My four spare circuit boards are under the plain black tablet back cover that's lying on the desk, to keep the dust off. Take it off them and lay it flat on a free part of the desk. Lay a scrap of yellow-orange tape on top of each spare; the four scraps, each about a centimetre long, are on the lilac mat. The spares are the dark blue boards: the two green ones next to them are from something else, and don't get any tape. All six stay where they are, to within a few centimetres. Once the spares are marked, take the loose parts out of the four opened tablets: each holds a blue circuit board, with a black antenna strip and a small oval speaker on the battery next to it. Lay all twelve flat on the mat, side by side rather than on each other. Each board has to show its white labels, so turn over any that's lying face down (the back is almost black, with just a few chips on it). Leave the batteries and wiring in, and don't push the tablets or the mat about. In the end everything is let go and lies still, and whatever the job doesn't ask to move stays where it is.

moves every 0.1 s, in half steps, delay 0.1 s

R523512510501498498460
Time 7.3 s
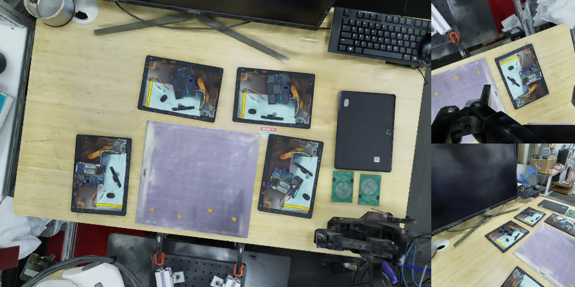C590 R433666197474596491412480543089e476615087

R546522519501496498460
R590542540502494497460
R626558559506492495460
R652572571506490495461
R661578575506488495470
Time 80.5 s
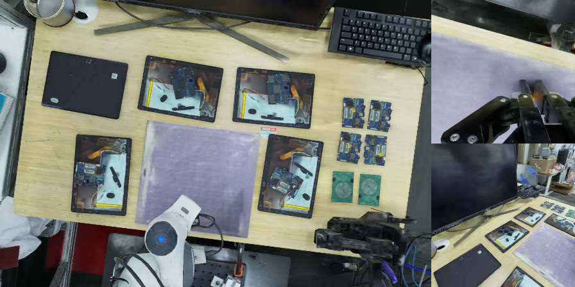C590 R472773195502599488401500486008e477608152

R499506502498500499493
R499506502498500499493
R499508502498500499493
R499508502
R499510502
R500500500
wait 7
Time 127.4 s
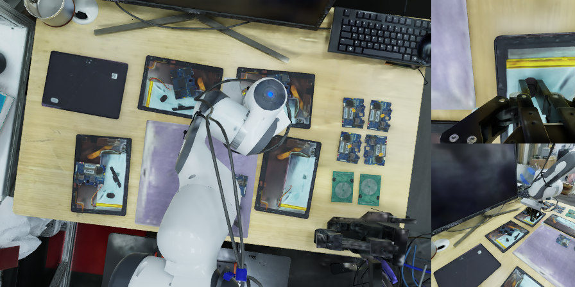C590 R526772280499600499513501599015e482637193

R446450395
R426456352500498497490
R410466323502496497490
R402472307505496496490
R400474300505496496490
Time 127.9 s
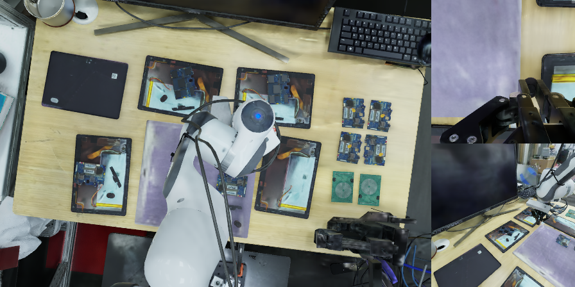C590 R515768261499600497513503599015e479626182

R399474297507496498490
R400474300507496498490
R400476303507496500490
R409480325509496502490
R416486345509496504490
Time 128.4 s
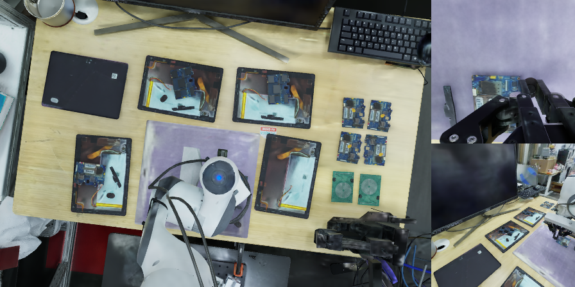C590 R499768228502600495511504599015e477613164

R433496385511496506490
R449506417511498506490
R469514452510498503490
R479520474509500502490
R486518489507498500490
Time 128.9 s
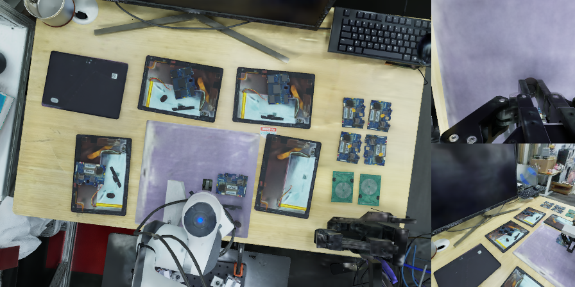C590 R491770212500600497512503599015e479609155

R494520495506496499490
R504514498506496499518
R510510500504496498518
R512502501505496496518
R512498504507496498509
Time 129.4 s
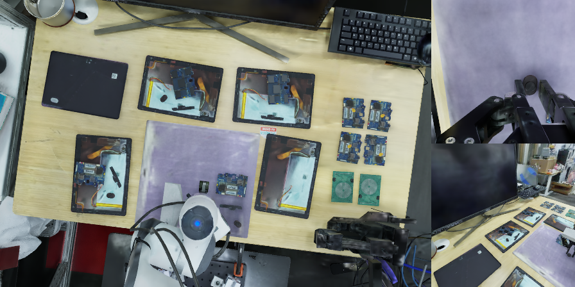C590 R489772211499600497512503599032e477610157

R509484504507496498500
R509470504507496498500
R525456526506496499500
R535446546
R561454583502498504500
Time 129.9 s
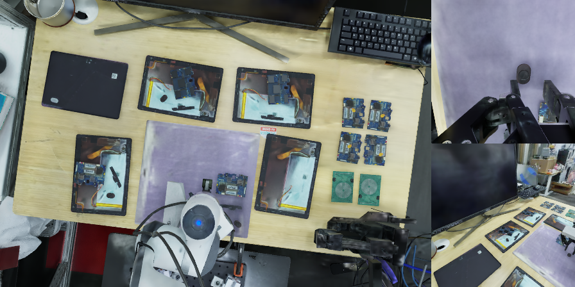C590 R493769215501600499510501599033e478610157

R585466613
R605480636499496502500
R623496647496496499500
R626510652494494498500
R625518656492494497500
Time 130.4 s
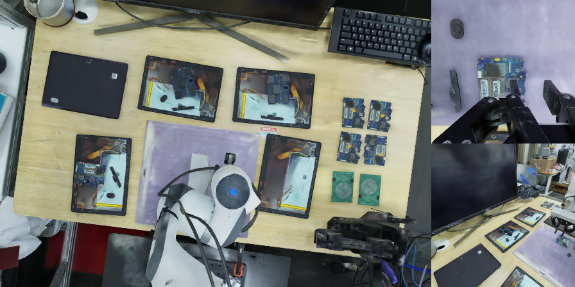C590 R511762237499600500512500599033e480614164

R621522658493492500500
R622524661493492500500
R615524656494494501500
R610524650494494501500
R583530619497494500500
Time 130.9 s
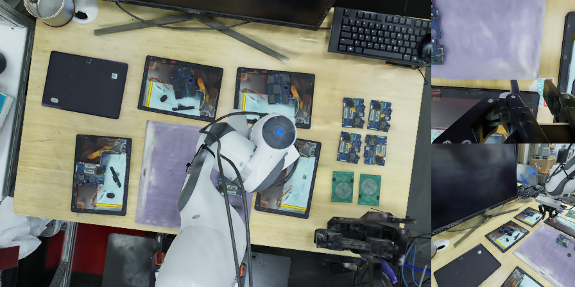C590 R534763263500600496512504599033e483627184

R559534594499494502500
R530536560499494502500
R511530538500494503500
R502518524500494503500
R497506518503494502500
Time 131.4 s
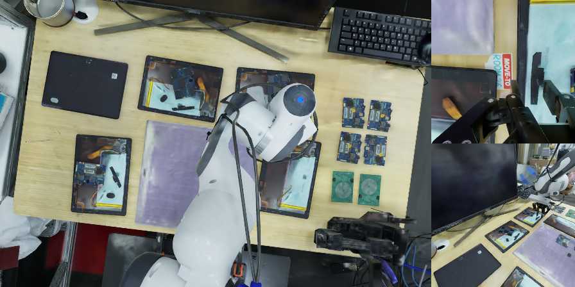C590 R542769273501600494511506599033e487638193

R498498513503496502500
R497496510503496502500
R498496509
R497496508
R498496506
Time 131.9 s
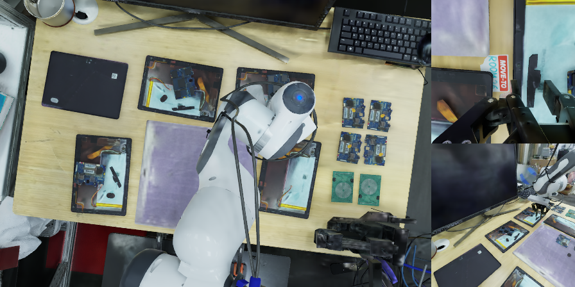C590 R541769275500600495510505599033e487639194

R499498504
hold
hold
hold
hold
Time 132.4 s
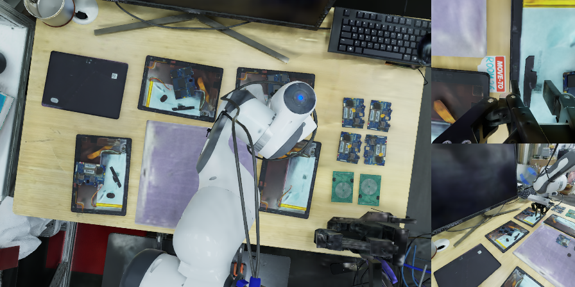C590 R541769275500600495509505600033e487639194

R503506502
R505510504500504500500
R505512506
R504516505
R502518504
R500518503
R499520504
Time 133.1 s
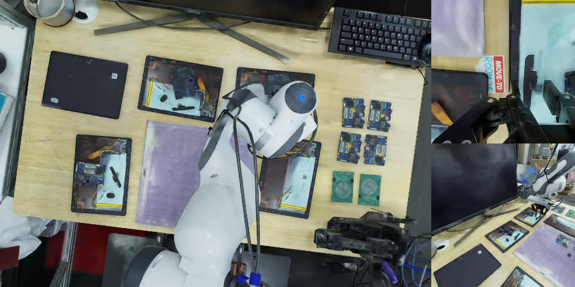C590 R542771275499600495510505599033e487641195

R501520506
R501520506
R500500500500500500500
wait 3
R500500500500500500467
R500500500500500500467
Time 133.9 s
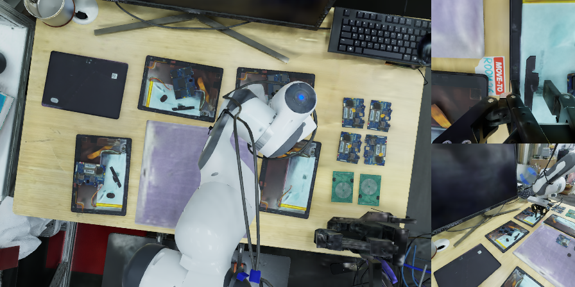C590 R542772275499600495510505599030e487641196

R500500500500500500471
R501502498500500500480
R501500498500500500488
R501500498500500500488
R501486498500500500488
R501472498
R481460488500482500490
R460450477500464500490
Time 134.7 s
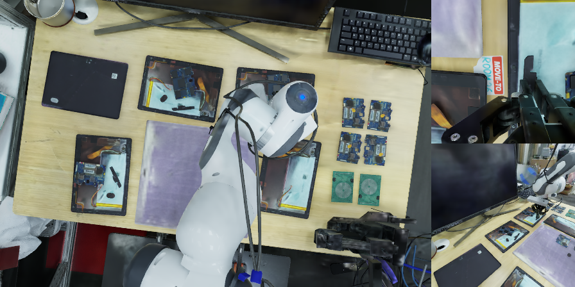C590 R542771276499600495509505599012e487640195

R423454460502434501490
R391462441502414504490
R373472430505400504490
R367480423507392500490
R368482419507388500490
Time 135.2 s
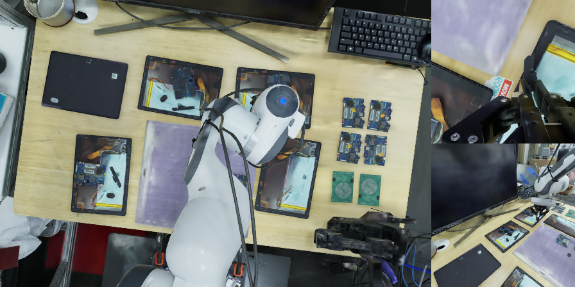C590 R525767271498600495458504591012e485632188

R372482417510388500490
R375482417510388500490
R379484417510388500490
R393488425508400499490
R407492433508412499490
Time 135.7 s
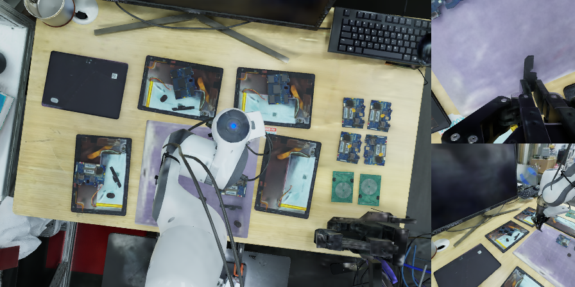C590 R501767259498600496409500542012e481623179

R434504448508434496490
R456514459508452496490
R479520472508470496490
R492522481507484498490
R501520488505492496490
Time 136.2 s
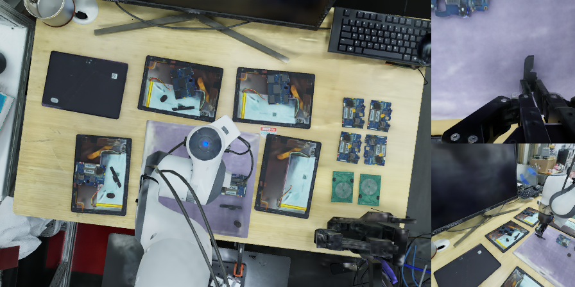C590 R491770253499600497401499512012e480620176

R505518494505496496490
R504516498505498496517
R506512499505498496517
R503506500504498498517
R504502501504498498508
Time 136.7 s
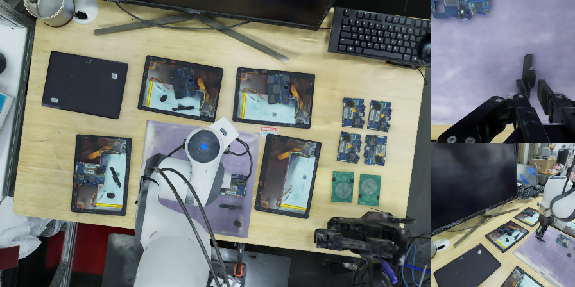C590 R492772252499600497401499511029e480621177

R504488501
R504474501
R526462515507498498540
R548450529508496499540
R592456551511492498540
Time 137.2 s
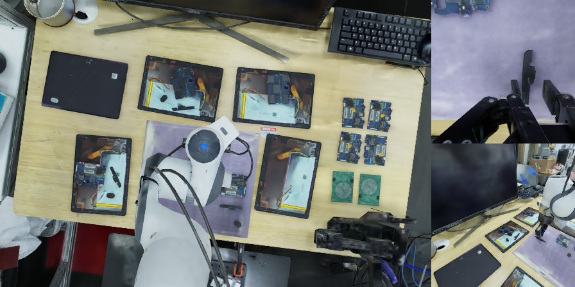C590 R493769255499600500401499510041e481621176

R627466567511488498540
R647480580513486500538
R653494589513486500529
R649508599512486501520
R642516604512484501511
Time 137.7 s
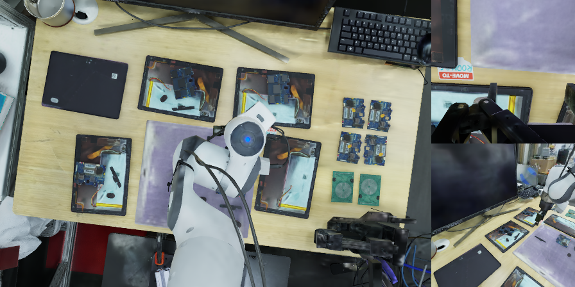C590 R520763268500600509400500502086e490623179

R635522606512484501500
R631526608513486502500
R605538591510488503500
R578550576509490502500
R539554552506494502500
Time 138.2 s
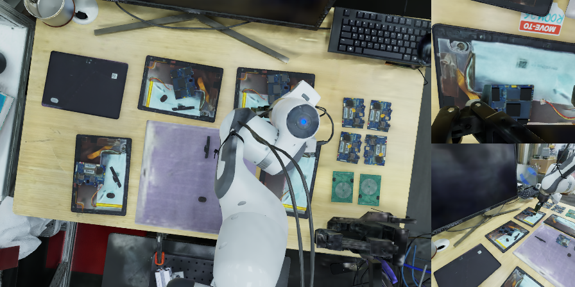C590 R545765283500599516400501494088e502633187

R511554536
R496542525
R494530518
R498518516
R500510513
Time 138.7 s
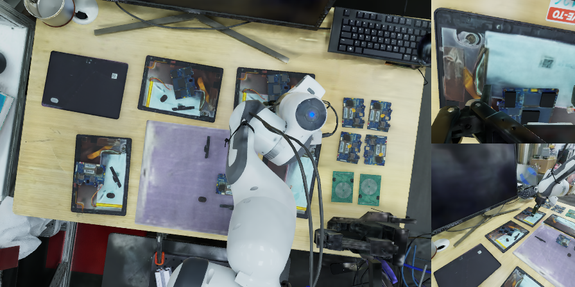C590 R546773286498599515400499492088e505640191

R502504511
R502504511
R500504510
R500504510
R501504508
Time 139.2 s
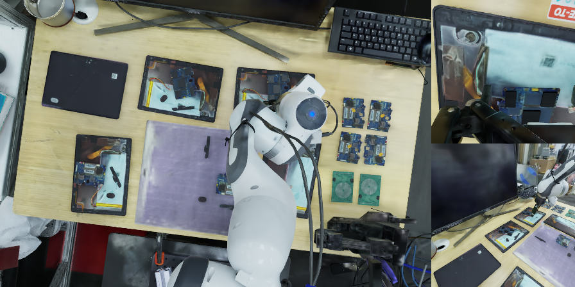C590 R546773287497599516400499492088e506641191

R501504506
R499504504
hold
hold
hold
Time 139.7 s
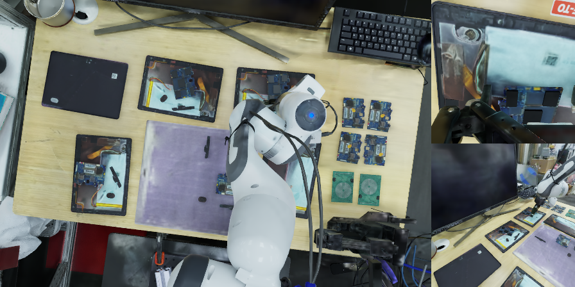C590 R546774288498598517400499492088e506641192

hold
hold
R504498498
R504498498
R504498498
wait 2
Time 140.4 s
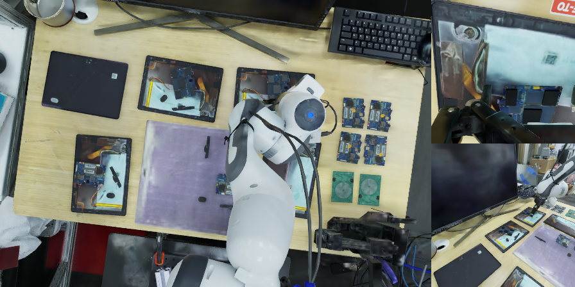C590 R547774288498598517400500492088e505641192

hold
hold
hold
R498500499498500499460
R498500499498500499460
R498500499500500500461
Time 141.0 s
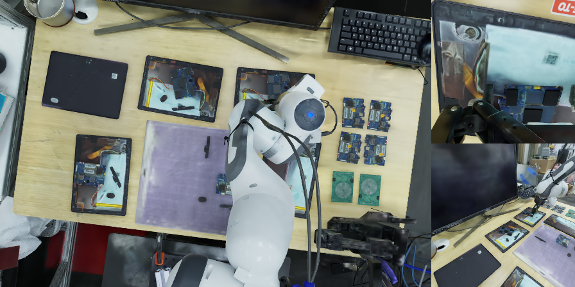C590 R547774288499598517400500492075e505641192

R498500499499500502470
R501502498499502502480
R502502497499502502480
R500502497499502502480
hold
R500490497
R500480497
R498452496
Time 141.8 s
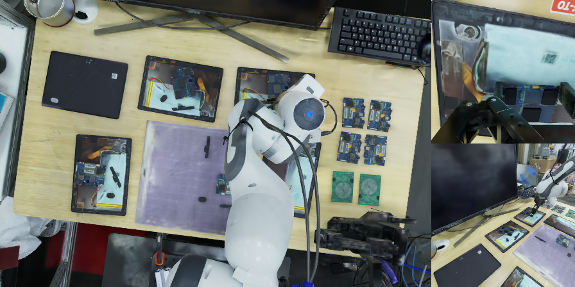C590 R547773288499598517400500492065e504640191

R496424495497504500490
R479402482489532502490
R462392464482560501490
R443406450470580503490
R429426437466590505490
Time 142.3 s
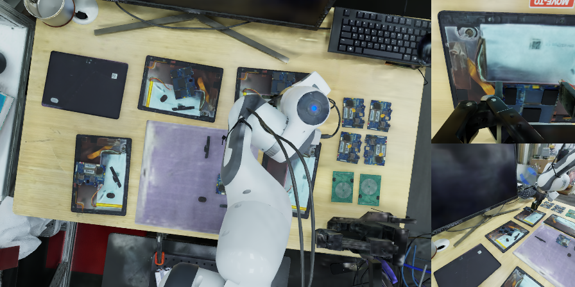C590 R544760287500599511401498516065e500635189

R427448428460594510490
R432462424456594515490
R439470425455592524490
R440472433456590532490
R437472441459586542490
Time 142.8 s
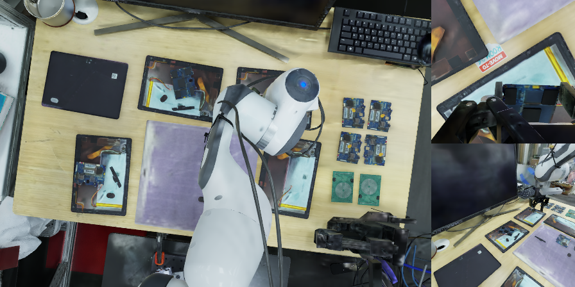C590 R529754274486598487428499570065e493631187

R435474447460582550490
R436476452464576558490
R438480453467570565490
R436482455473564572490
R434482458477560578490
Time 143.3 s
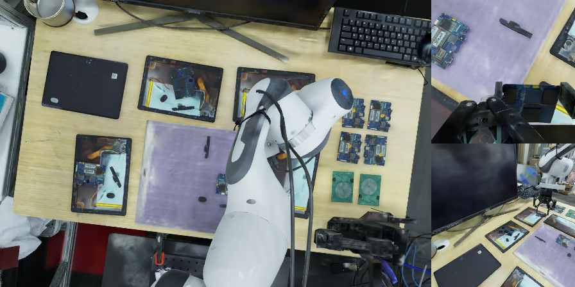C590 R517749263444581483470499595065e500633187

R432482457483552582490
R431480456485548586490
R431484456491542588490
R434486455496538589490
R445498464501528576490
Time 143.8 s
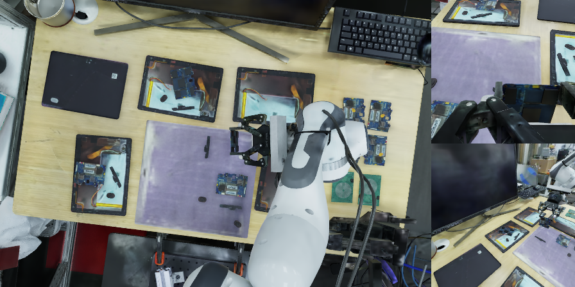C590 R505746255408538501501501600065e512639187

R456506469505522564490
R470510483506512539490
R480510493505506524490
R487502500504502511490
R490492503504500505490
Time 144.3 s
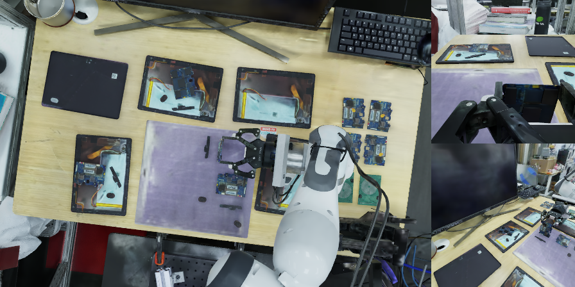C590 R500750251402514510511501599065e520647188

R495488504
R498488503
R499488502
R497488500
R497490500
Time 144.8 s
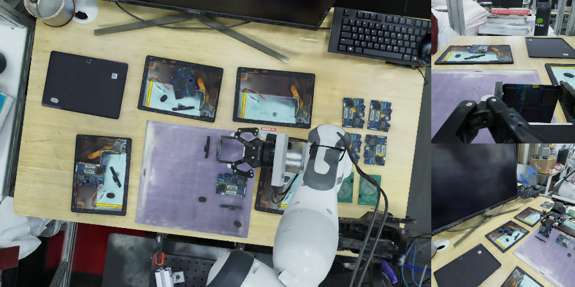C590 R500750252401513510510501599065e520647188

R498492499
R500494500
R501496498
hold
hold
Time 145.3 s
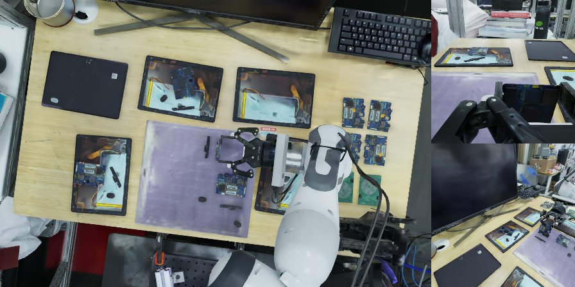C590 R500749252401512510510500599065e521647188

R498504499
R498510499
R498514499
R498520499
R498526499
R498530499
R500536500
R500538500
R500538503
R504540505
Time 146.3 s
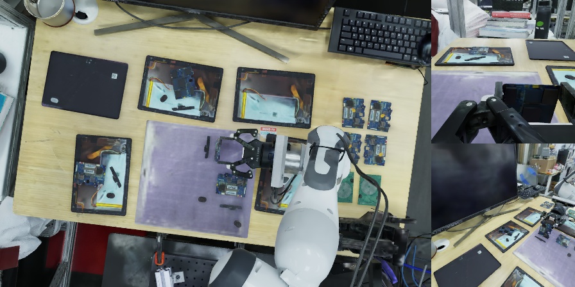C590 R499751251401511510510500599065e521648188

R504540508
R504540508
R504542508
R504544508
R500500500500500500490
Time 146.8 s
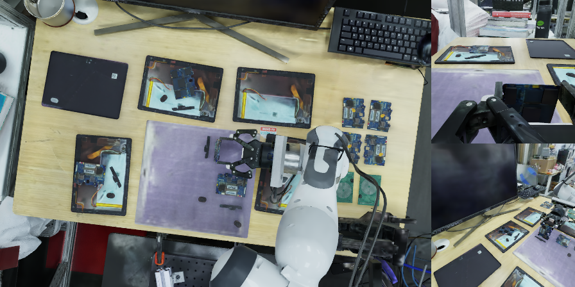C590 R499753251401510510510500599065e522650189

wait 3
R521506498
R541512496
R560520493499500494490
R573530489497498490490
R575544483495496486490
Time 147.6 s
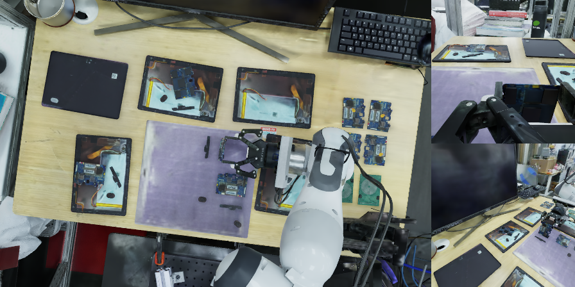C590 R505753251402512513513498599065e524650188

R570554483494494481490
R565568483492494474490
R562584484491492466490
R556600485490494460490
R552612487489494454490
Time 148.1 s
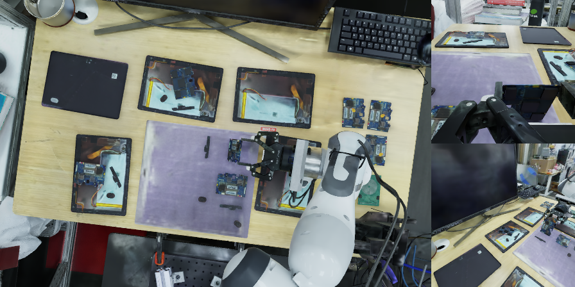C590 R516755250403520514513497599066e526651187

R538612489488494456490
R524606488489492462490
R507584488490492473521
R501566488493492480521
R504552485492494484521
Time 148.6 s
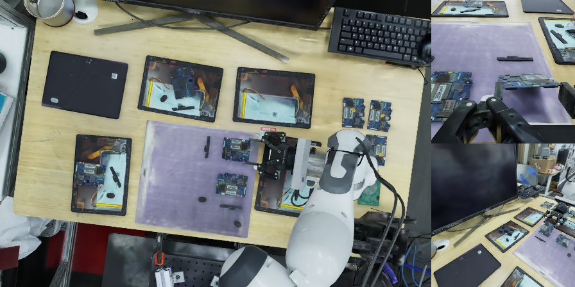C590 R521765250407534513513498599073e525652188

R505540484494494488512
R506518485496494489500
R506502485496494489500
R486474499502492481460
R468448513508490473460
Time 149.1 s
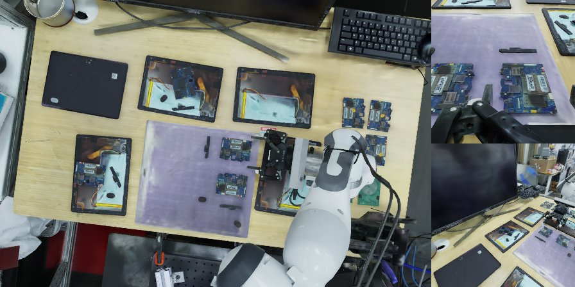C590 R521766250408537512512499599082e521649188

R419448542521480448460
R376456562529472427461
R341472573535460414470
R322482572535454406479
R321490569532448407489
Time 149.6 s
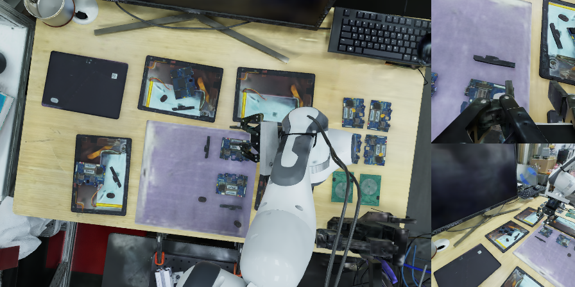C590 R502760266428569507491481598035e502635187

R334496565529444407500
R349500569523442410500
R357502578519442412500
R369516582513444420500
R381528589508448426500
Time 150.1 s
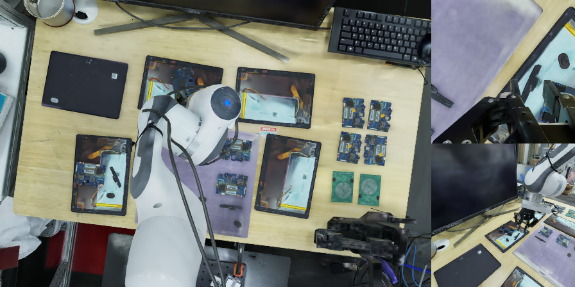C590 R467759279476597500443486581033e475628184

R429548575504464445500
R471566563503480462500
R506564545501492478500
R525552534502498487500
R522530527503500492500
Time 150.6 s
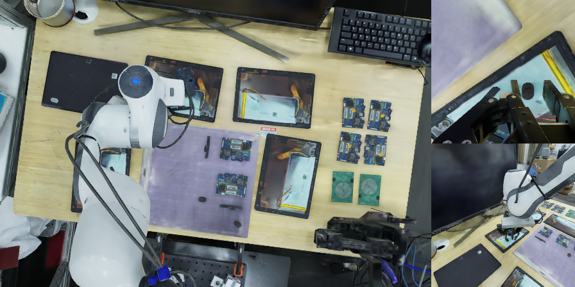C590 R457767286498600498429500571033e461634188

R512514524504498495500
R504506521
R502504517
R504506515
R505506514
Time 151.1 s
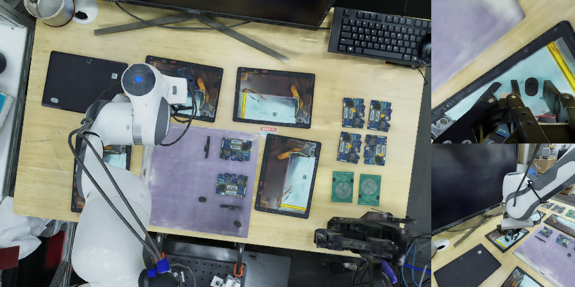C590 R458768287498600499429500571033e461637189

R503506512
R503506510
R502504507
R500502503
hold
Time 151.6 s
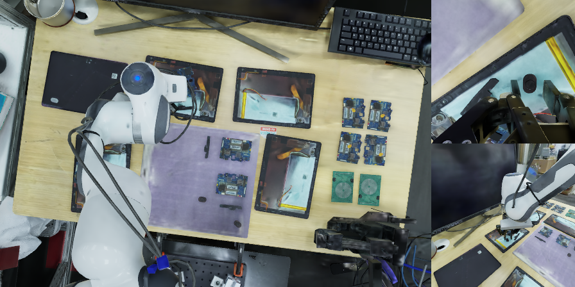C590 R458769289500600500428500570033e461638190

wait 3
R499504502
R498508506500498500500
R500510507498496499500
R500516507
R499520504
R499520502
